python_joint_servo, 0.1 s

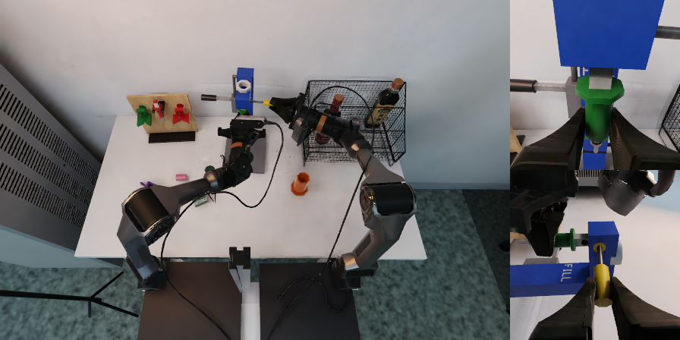R joints 3 103 -70 -73 -67 -34, 423 -69 344, 42 91 5, -3 -4 100, 15. L joints -49 105 -70 -73 -47 53, 437 22 270, 98 -5 -18, -5 -100 0, 20. Camera -110 0 965, 46 -2 -89, 0 -100 2
right.servo_j([0.054, 1.790, -1.229, -1.277, -1.166, -0.589])
right.gripper.move(0.015)
left.servo_j([-0.859, 1.841, -1.225, -1.265, -0.812, 0.919])
left.gripper.move(0.020)

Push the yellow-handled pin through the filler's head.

right.gripper.move(0.003)
left.servo_j([-0.858, 1.827, -1.243, -1.290, -0.803, 0.951])
left.gripper.move(0.007)
